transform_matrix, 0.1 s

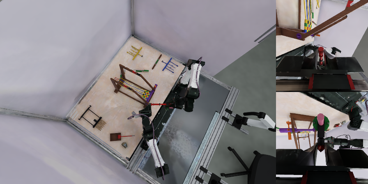R 24 -11 222, 42 43 -80, -51 84 19, 25. L 155 76 211, 55 -80 -22, 22 -11 97, 20. Camera 128 300 1298, 15 -24 -96, -84 -54 1
right matrix: -0.750 -0.510 0.421 0.024 -0.327 0.839 0.435 -0.011 -0.575 0.188 -0.796 0.222; gripper: 0.025
left matrix: 0.804 0.221 0.552 0.155 0.583 -0.115 -0.804 0.076 -0.114 0.968 -0.221 0.211; gripper: 0.020

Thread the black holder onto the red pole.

right matrix: -0.751 -0.507 0.423 0.024 -0.322 0.840 0.436 -0.010 -0.576 0.192 -0.794 0.223; gripper: 0.000
left matrix: 0.831 0.215 0.514 0.146 0.543 -0.107 -0.833 0.074 -0.124 0.971 -0.205 0.214; gripper: 0.000
